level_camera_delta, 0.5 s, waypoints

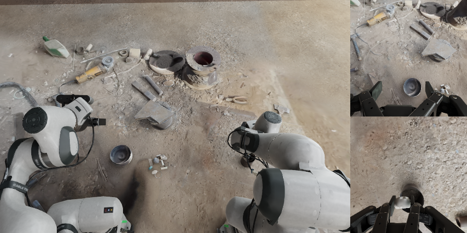R 353 1057 429, -3 100 -3, 57 4 82, 34. L -365 771 464, 3 86 51, 100 -1 -4, 89. Camera 1170, -2 85 53, 100 2 0

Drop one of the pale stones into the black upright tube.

R530523506500499500466
